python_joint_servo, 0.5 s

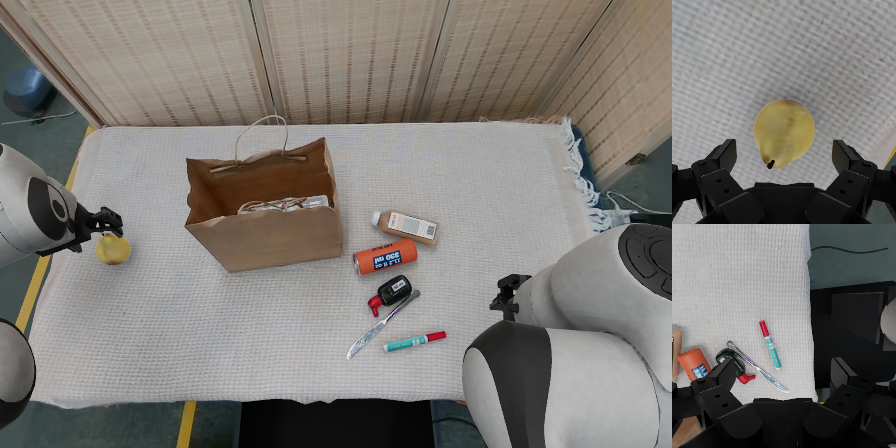R joints -1 -41 -1 -153 -1 112 46, 329 -265 317, -1 0 -100, -100 4 1, 85. L joints 18 27 11 -113 -7 139 141, 544 538 100, 0 0 -100, -45 89 0, 85. Camera 224 -29 908, 43 3 -90, 5 -100 -1
right.servo_j([-0.019, -0.712, -0.018, -2.665, -0.012, 1.949, 0.796])
right.gripper.move(0.085)
left.servo_j([0.309, 0.468, 0.188, -1.974, -0.123, 2.435, 2.456])
left.gripper.move(0.085)

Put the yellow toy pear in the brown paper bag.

left.servo_j([0.323, 0.560, 0.170, -1.941, -0.146, 2.493, 2.478])
